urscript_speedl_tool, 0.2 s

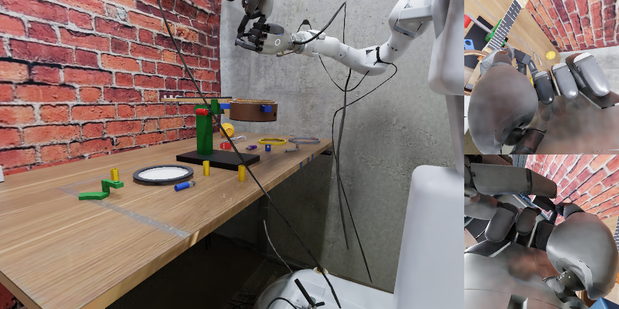R 18 -176 932, -89 -32 32, 31 8 95, 2, tips -55 -157 223, -57 -167 223, -30 -140 134, -6 -137 139, 10 -146 127. L 33 -209 928, -72 64 25, 36 4 93, 32, tips -60 150 218, -59 193 219, -28 153 120, -7 157 116, 12 161 110. Camera 242, 0 22 98, 100 0 0

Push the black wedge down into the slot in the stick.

speedl(in_tool([0.000, 0.000, 0.000, 0.00, 0.00, 0.00]), a=5) # right
rq_move(255) # right
set_thumb([0.000, 0.000, 0.000]) # right
set_index([0.000, 0.000, 0.000]) # right
set_middle([0.000, 0.000, 0.000]) # right
set_ring([0.000, 0.000, 0.000]) # right
set_little([0.000, 0.000, 0.000]) # right
speedl(in_tool([0.001, 0.002, 0.001, 0.00, 0.00, 0.00]), a=5) # left
rq_move(167) # left
set_thumb([0.000, 0.000, 0.000]) # left
set_index([0.000, 0.000, 0.000]) # left
set_middle([0.000, 0.000, 0.000]) # left
set_ring([0.000, 0.000, 0.000]) # left
set_little([0.000, 0.000, 0.000]) # left
